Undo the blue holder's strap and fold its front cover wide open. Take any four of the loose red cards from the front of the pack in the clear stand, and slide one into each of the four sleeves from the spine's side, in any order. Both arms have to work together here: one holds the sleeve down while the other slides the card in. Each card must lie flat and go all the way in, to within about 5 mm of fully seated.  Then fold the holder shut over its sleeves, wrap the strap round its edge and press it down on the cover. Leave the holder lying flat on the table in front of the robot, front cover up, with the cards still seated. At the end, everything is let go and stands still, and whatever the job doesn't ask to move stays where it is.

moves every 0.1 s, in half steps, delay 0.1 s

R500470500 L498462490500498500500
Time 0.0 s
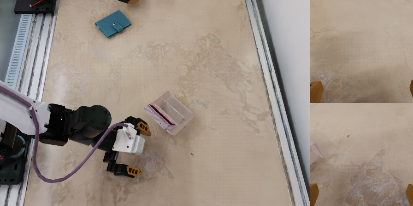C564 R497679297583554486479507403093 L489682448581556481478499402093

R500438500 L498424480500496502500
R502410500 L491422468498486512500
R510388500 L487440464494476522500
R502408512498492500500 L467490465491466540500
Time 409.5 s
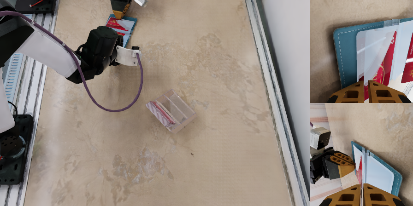C564 R473679393525547584483588456000 L467689422483574435480433429000

R510502508
R510502508
R508504508
R508502508 L498502502
R508502506
R508498506
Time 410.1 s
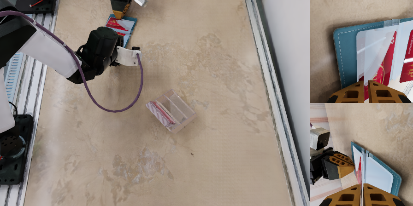C564 R473680394525547585483588456000 L467689422483574435480433429000

R508498506
R506500506 L498502502
R506500506
R506500506
R506500504
R506500504
R506500504
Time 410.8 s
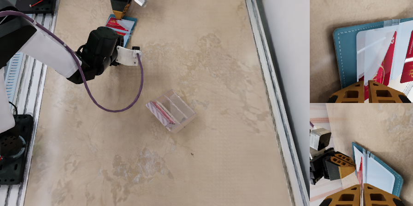C564 R474680394526546585484589457000 L467689422483574435480433429000

R506502504
R504502504
R504502504
R504500504 L498502502
R504500504
R506506508500498498500 L498502502
R508510512498494500500
R508512516498490500500
R504512514498490500500
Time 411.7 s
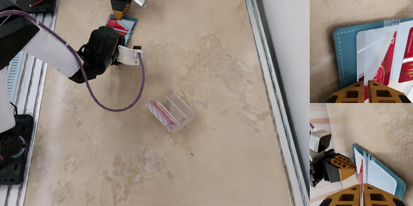C564 R475680395526546585484589457000 L467689422483574435480432429000

R500514510498490498500
R498514506500492498500
R496512504500494498500
R496506504500494498500
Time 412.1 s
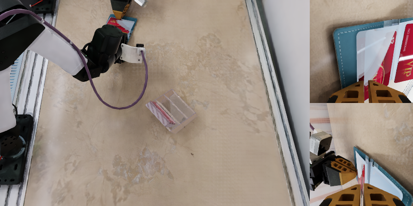C564 R476681397526546585485589457000 L467689422483574435480432429000

R496502502 L498502502
R494504500500494500500
R494504500
R494504500
R494504500
R494504500
R494504500
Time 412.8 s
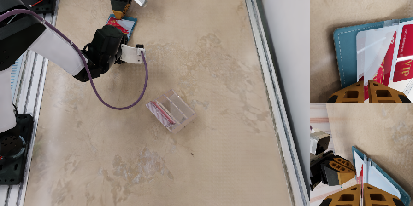C564 R476681397525546585485589457000 L467689422483574435480432429000

R494504500
R496504500
R498504500
R500504498 L498502502
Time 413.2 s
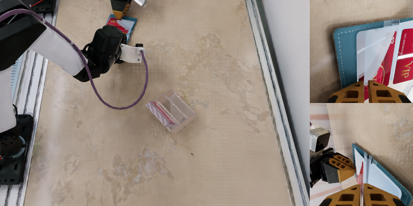C564 R475681397523545586486589457000 L467689422483574435480432429000

R500504498 L498502502
L498502502
L498502502
L498502502
L498502502
L498502502
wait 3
R500504498 L498502502
R498506498
R498510498
R498512498498500502500
R498512498
R498510498 L498502502
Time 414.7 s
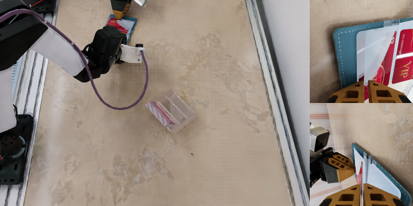C564 R475682397523545586487589457000 L467689422483574435480432429000

R498510496 L498502502
R498510496 L498502502
R498510496
R498510496
R498510498
R498510498
R498510498
R498510496 L498502502
R498510496 L498502502
R498510496
R498510496 L498502502
R498510496
R498510496 L498502502
R498510496
R498510496
R498508496
R498508496
R498508496
R498508496
R498508496
R498508496 L498502502
R498508498
R498508498
R496510496
R496512494
R494514490496502504500
R494516488496502504500
R494516488496502504500
R494516488496502504500
R494516488496502504500
R494516488496502504500
R494516490496502504500
R494516490496502504500
R494516490494502506500
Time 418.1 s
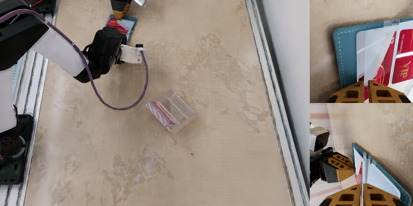C564 R475682397523545586487589457000 L467689422483574435480432429000

R494516490494502506500
R494514490496502504500
R494512488496502504500
R494510486496502504500
R494508486496502504500
R494508488496502504500
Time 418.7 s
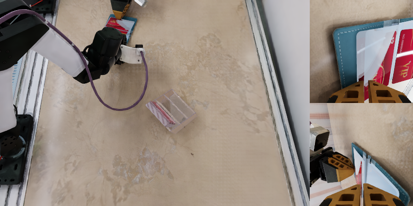C564 R475682397523545587487590457000 L467689422483574435480432429000

R494508488496502504500
R494506490496502504500
R494506490496502504500
R494506490496502504500
R494506490496502504500
R494506490496502504500
R494504492
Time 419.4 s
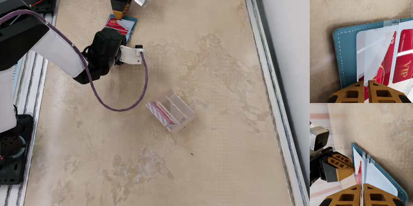C564 R475682397523544587487590457000 L467689422483574435480432429000

R494504492
R496504492
R496502492
R496500492
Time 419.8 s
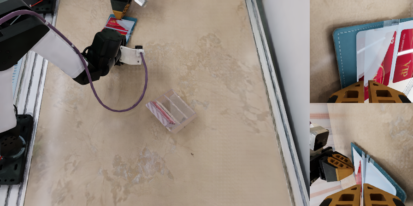C564 R475682396523544587487590457000 L467689422483574435480432429000

R496500492
R494500492
R494498492
R494498492
R496498492
R496498494
R496498494
R496498494
R496498494
R496498494
R496498494
R502486502
R504482504 L498502502
R506484504 L498502502
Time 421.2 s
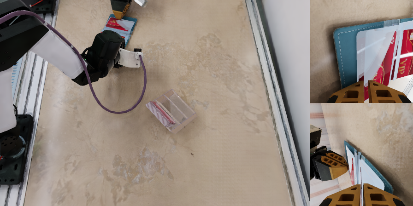C564 R474684395521548585484588455000 L467689422483574435480432429000

R506484504 L498502502
R506482504 L498502504
R506484504 L498502504
R506484504 L498502502
R506484504 L498502502
R506484504 L498502504
R506484504 L498502504
R506484504 L498502504
R504486504 L498502504
R506488504 L498502504
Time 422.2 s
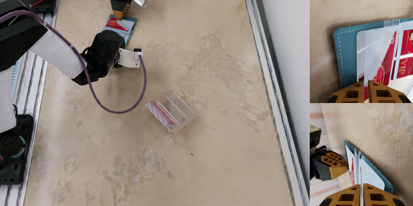C564 R473684394521548585484588455000 L467689422483574435480432429000

R506488504 L498502502
R506488504 L498502504
R506488504 L498502504
R504480500 L498502504
R504474496502500494500 L498502502
R510464502504500492500 L498502504
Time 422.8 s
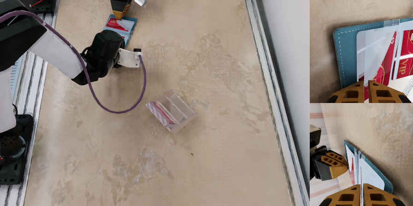C564 R473684394521549585484587454000 L467689422483574435480432429000

R520456508506502488500 L498502504
R522464518506502488500 L498502504
R522472524506502490500 L498502504
R522472526508502490500 L498502504
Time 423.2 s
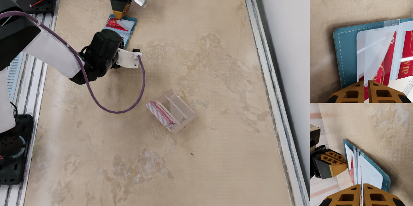C564 R472683393521550584482586453000 L467689422483574435480432429000

R525470530510502488500 L498502504
R529466533512504488500 L498502504
R529466533512504488500 L498502504
R529468537512502488500 L498502502
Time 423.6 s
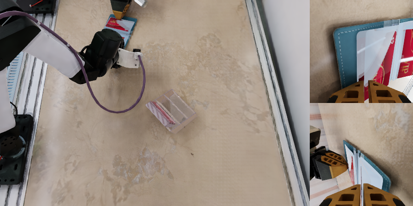C564 R473683393522551583482586452000 L467689422483574435480432429000

R527468539514500488500 L498502504
R525468538514500488500 L498502504
R521470536514500488500
R517470534514498490500 L498502502
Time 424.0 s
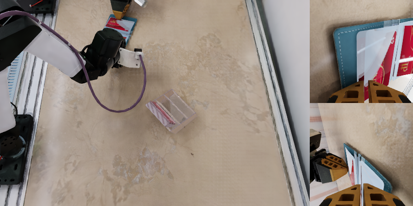C564 R474683393523551583482586452000 L467689422483574435480432429000

R513472532512496490500 L498502502
R513470532512496490500 L498502504
R513472532512496490500 L498502504
R513472532512496490500 L498502502
R513472532512496490500
R513472532512496490500 L498502504
R513472532512496490500 L498502504
R511472530512496490500 L498502504
R510474524512498492500 L498502504
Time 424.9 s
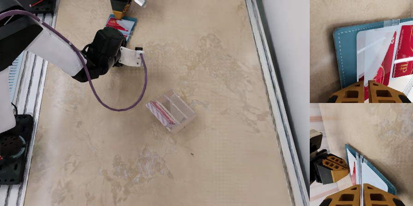C564 R475683395523550583483587453000 L467689422483574435480432429000

R508478516510498492500 L498502504
R508480512508500494500
R508482510508500494500 L498502504
R508480510508500494500 L498502502
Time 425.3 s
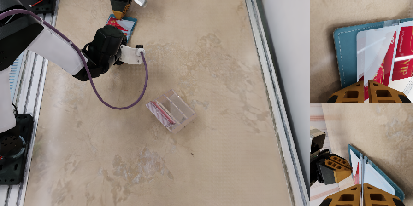C564 R475682396523549584485587454000 L467689422483574435480432429000

R508480510508500494500 L498502502
R506482510508500494500 L498502504
R506480510508500494500 L498502504
R506482510508500494500 L498502504
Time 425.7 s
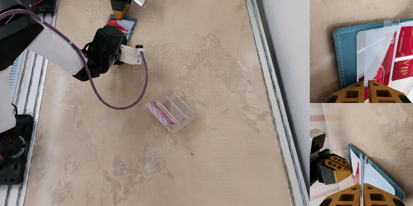C564 R475682396523549584485587454000 L467689422483574435480432429000

R506482510508500496500 L498502502
R506482510508498496500 L498502502
R506482510508498496500 L498502504
R506482510508500494500 L498502504
R508482510508500494500
R508482510508500494500 L498502504
R506482510508500496500
R506482510508500496500 L498502504
R506482510508500496500 L498502502
R504488508504500496500
R502494506502500498500 L498502504
R502496506 L498502504
R500498506 L498502504
R500500506 L498502502
R500500506 L498502504
R502498504 L498502504
R502494504 L498502504
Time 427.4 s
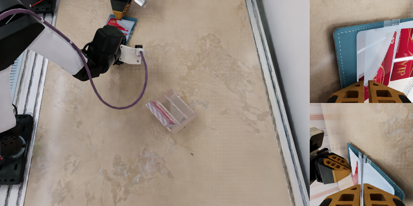C564 R475683396523549584485587453000 L467689422483574435480432429000

R504492504 L498502504
R504492504 L498502504
R504492504 L498502504
R504492504 L498502504
R504492504 L498502504
R502494504 L498502504
R502496502 L498502504
L498502504
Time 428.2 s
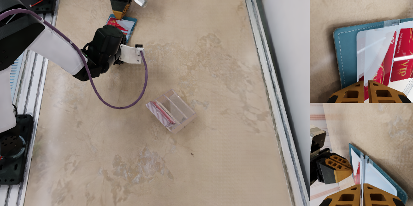C564 R475682397523548585486588454000 L467689422483574435480432429000

L498502504
L498502504
R502496502 L498502504
R504494504502500498500 L498502504
R504496502 L498502504
R504498502 L498502504
R504498502 L498502504
L498502504
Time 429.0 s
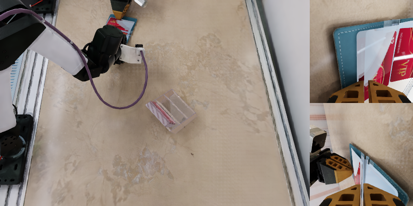C564 R475682397523547585486588455000 L467689422483574435480432429000

L498502504
L498502504
L498502502
L498502502
L498502504
L498502504
L498502504
R502500500 L498502504
R502502500498500500500 L498502502
R500504500 L498502504
R500506500
R500504500 L498502504
R500504500 L498502504
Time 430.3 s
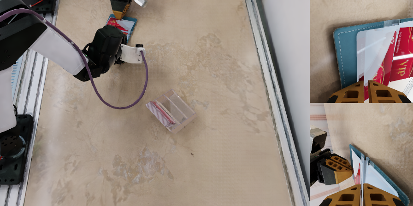C564 R475682397523547585486588455000 L467689422483574435480432429000

R498504498 L498502504
R498504498 L498502502
R498504498 L498502502
R498504498 L498502504
R498504498 L498502504
R498504498 L498502504
R498504498 L498502504
R498504498 L498502504
R498504498 L498502504
R498504498
R498504498
R498504498 L498502504
R498504498
R498504498 L498502504
R498504498 L498502504
R498504498 L498502504
R498504498 L498502504
R498504498 L498502504
R498504498 L498502504
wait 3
L498502504
R498504498498500502500 L498502502
R496506498 L498502504
R496506498498500504500 L498502504
R496508496 L498502504
R496506498 L498502504
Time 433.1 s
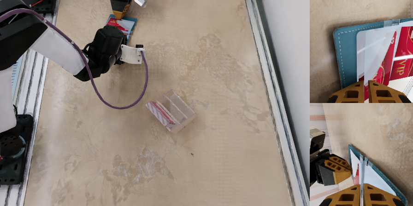C564 R475683397523548585486588454000 L467689422483574435480432429000

R496506498 L498502504
R496506498 L498502504
R496504498 L498502504
R496504498
R496506498 L498502504
R496504498 L498502504
R496504498 L498502504
R496504498
R496504498 L498502504
R496504498 L498502504
R496504498 L498502504
R498504498 L498502504
R498504498 L498502504
R498504498 L498502504
R498504498 L498502504
R498504498
R498504498 L498502504
R498504498
R498504498 L498502504
L498502504
L498502504
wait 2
R494494490500500500500
R492484482504498498500 L498502504
R490480480502498500500 L498502504
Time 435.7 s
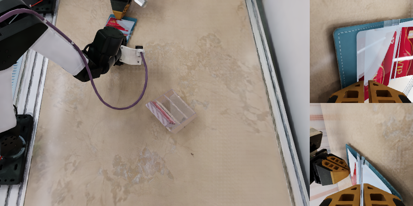C564 R475684396523549584485587454000 L467689422483574435480432429000

R488476480502498502500
R496472492 L498502504
R502472502504500502500 L498502504
R506472506 L500502504
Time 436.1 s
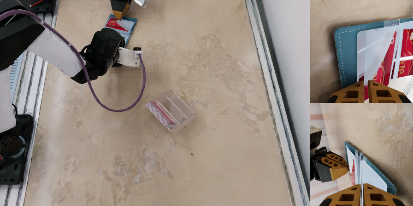C564 R474684395523549584484587453000 L467689422483574434480432429000

R510472510506500498500 L498502504
R514472514506502496500 L498502504
R516470516508502496500 L500502504
R518474518508502496500 L500502504
R520476520508502496500 L498502504
R520476518506502496500 L498502504
R518474518506502494500 L498502504
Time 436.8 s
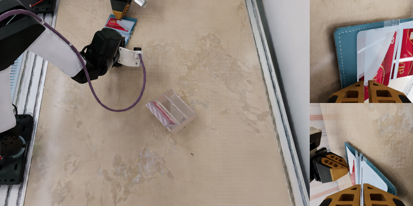C564 R474684395523549584484587454000 L467689422483574434480432429000

R512476514506500496500 L498502504
R508478512506498496500 L500502504
R508478512506498496500 L498502504
R508478512506500496500 L498502504
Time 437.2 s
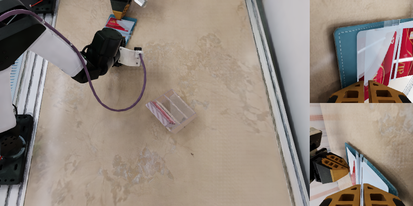C564 R474684395523549584484587454000 L467689422483574434480432429000

R508478512 L500502504
R510478510 L500502504
R510478510 L498502504
R510478512 L500502504
R508478510 L500502504
R510478510 L500502504
R510478510 L500502504
R510478510 L498502504
R510478512506500496500 L498502504
R508478512 L500502504
R510478510 L500502504
R510478510 L498502504
R508478510 L498502504
R510478510 L500502504
R510478512504500496500 L500502504
R510478510504500496500 L498502504
R510478512504500496500 L498502504
R510478510 L500502504
R508478510 L498502504
R510478510 L498502504
R510478510 L500502504
R508478510 L498502504
R508478510 L498502504
R506482506 L500502504
R504484502502502498500 L500502504
R504484500 L498502504
R506478498 L498502504
R508468500504502496500 L498502504
R508470500504502496500 L500502504
R508470500504502496500 L498502504
R506470500504502496500 L498502504
R506470500504502496500 L500502504
R506470500504502496500 L500502504
R506470500504502496500
R506470500504502496500 L500502504
R506472500504502496500 L500502504
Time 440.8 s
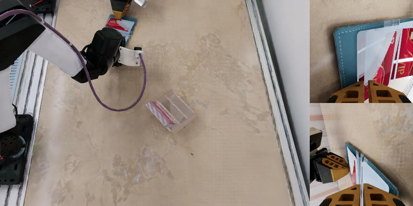C564 R474683395523549584484587454000 L467689422483574434480432429000

R506480500 L500502504
R504492500 L498502504
L498502504
L500502504
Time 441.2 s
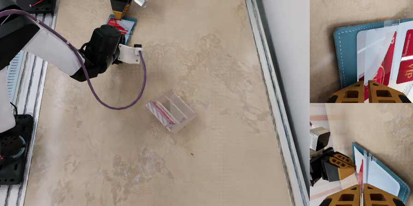C564 R474680395524547585485588455000 L467689422483574434480432429000

R502494504 L498502504
R502490508 L500502504
R506488512502500498500 L500502504
R508484516 L500502504
R508486516 L500502504
R508490516
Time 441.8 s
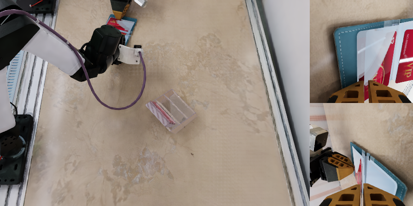C564 R474681395523548584484588455000 L467689422483574434480432429000

R508492514
R508492514 L498502504
R508492514 L500502504
R508492514 L500502504
R508492514 L498502504
R506492512 L500502504
R504496510 L498502504
R504502504 L498502504
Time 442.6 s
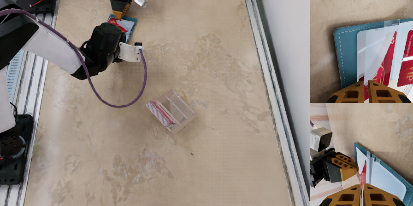C564 R475679397524547585485588455000 L467689422483574434480432429000

R504502504 L500502504
R504502504 L498502504
R504502502 L500502504
R504502502
R502504502 L500502504
R502504502 L500502504
R502504502 L500502504
R504502502 L500502504
R502502502 L500502504
R502504502 L500502504
R502504502 L500502504
R502504502 L500502504
R502504502
R502504502 L500502504
R502504502 L500502504
R502504502 L498502504
R502504502 L498502504
R500510500498500502500 L500502504
R498516496496500504500 L500502504
R496518494496502506500 L500502504
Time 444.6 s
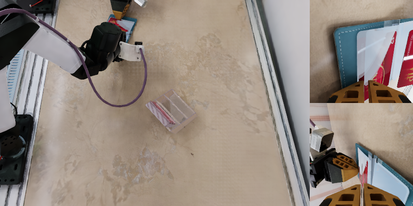C564 R475679397524546585486589456000 L467689422483574434480432429000

R494522494494502506500 L500502504
R494526492494500508500
R494526492494500508500 L498502504
R494526492494500506500 L500502504
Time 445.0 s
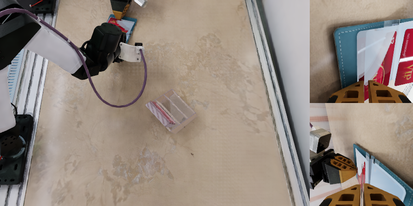C564 R475680397524547585484588455000 L467689422483574434480432429000

R494520494494500506500 L498502504
R494516494496500506500 L500502504
R494516494496500506500 L500502504
R494516494496500506500 L500502504
R494516494496500504500 L500502504
R494516494496500504500 L500502504
R494516494496500504500 L498502504
R494516494496500504500 L500502504
R494516494496500504500 L498502504
R494514494496500504500 L500502504
R494514494496500504500 L500502504
R494514494496500504500 L500502504
R494514494496500504500 L500502504
R494514494496500504500 L500502504
R494514494496500504500 L500502504
R494514494496500504500 L500502504
R494514494496500504500 L500502504
R494514494496500504500 L500502504
R496514494496500504500 L500502504
R496512494496500504500 L500502504
R494512494496500504500
R496512498 L500502504
R498514502 L500502504
R498514504 L500502504
R500514508496498504500
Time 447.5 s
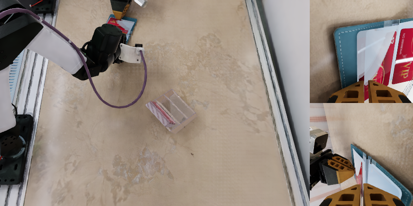C564 R475681397524548584484588455000 L467689422483574434480432429000

R500514510 L500502504
R500512512
R498514512496498504500
R496512510
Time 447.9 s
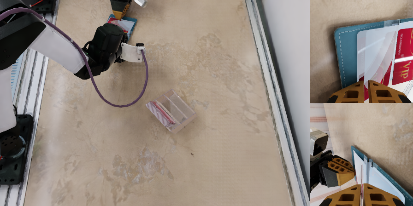C564 R476682398524547585484588455000 L467689422483574434480432429000

R496512506496498504500
R494510504496498504500
R494510504496498504500
R494510502496498504500
R494510502496498504500
R494510502496498504500
R494510502496498504500
R494510502496498504500
R494510502496498504500
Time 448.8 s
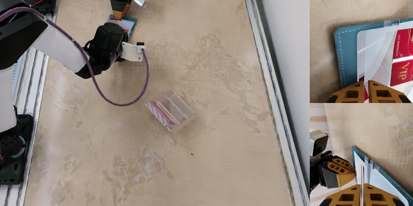C564 R476682399524547585484588455000 L467689422483574434480432429000

R494510500
R494508500
R494508500
R496508502498500502500
R496508504498502500500
R496508506500504500500
R496510508500506498500
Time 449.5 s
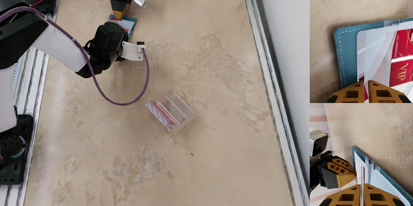C564 R476682400524547585485588455000 L467689422483574434480432429000

R496510508500506498500
R498510506502508498500
R498510508502508498500
R498508508502510496500
